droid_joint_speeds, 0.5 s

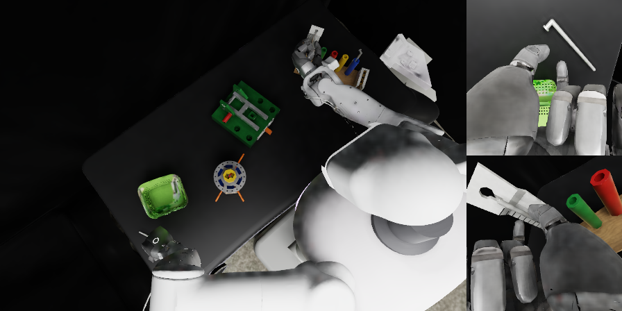R joints 28 -24 60 77 107 23 13, 568 -335 160, 52 -85 -7, -85 -52 0, 18, tips -41 -82 194, -39 -107 193, -22 -78 94, -2 -80 88, 17 -86 79. L joints 118 -50 -102 96 -63 -43 -23, 306 498 52, -10 18 -98, 87 49 0, 21, tips -50 81 189, -49 111 190, -27 82 91, -7 83 86, 12 89 76. Camera 222 258 1208, 16 -11 -98, -59 -81 -1

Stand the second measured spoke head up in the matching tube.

[-0.02, 0.00, -0.01, 0.04, -0.02, 0.03, 0.02, 0.78, 0.000, 0.000, 0.000, 0.000, 0.000, 0.000, 0.000, 0.000, 0.000, 0.000, 0.000, 0.000, 0.000, 0.000, 0.000, 0.00, 0.00, 0.00, 0.00, 0.00, 0.00, 0.00, 0.76, 0.000, 0.000, 0.000, 0.000, 0.000, 0.000, 0.000, 0.000, 0.000, 0.000, 0.000, 0.000, 0.000, 0.000, 0.000]
